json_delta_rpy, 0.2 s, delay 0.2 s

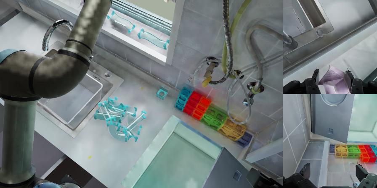R 377 -285 628, 48 -3 -87, 1 100 -3, 88. L 722 662 496, 0 36 -93, 50 81 31, 53. Camera 166 -47 1156, 39 27 -88, 56 -83 0

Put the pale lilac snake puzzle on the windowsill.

{"left": {"position": {"x": 0.4, "y": 0.1, "z": -13.2}, "rotation": {"roll": -0.1, "pitch": 0.1, "yaw": 0.1}, "grip": 0.16}}
